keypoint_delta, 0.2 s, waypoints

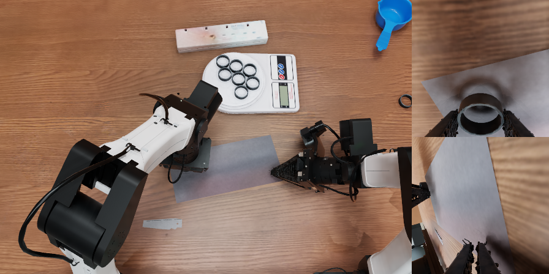R 138 887 230, -85 52 11, 51 85 -9, 0. L -57 876 245, -4 100 -5, 99 3 -10, 30. Camera 901, -1 94 33, 100 1 0

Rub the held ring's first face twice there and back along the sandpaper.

R509511493516527503520524501 L485461499524490531586500525
